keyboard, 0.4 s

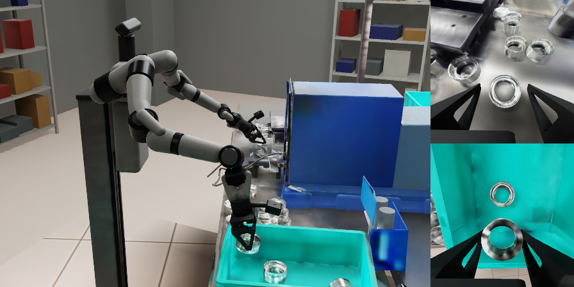R 98 748 1238, 23 97 -6, -14 -3 -99, 68. L 228 815 2294, 78 62 11, 14 0 -99, 88. Camera 869, 0 34 94, 100 0 0

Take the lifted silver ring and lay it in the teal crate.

R> a2 f22 j2 x18 L> d2 f8 w2
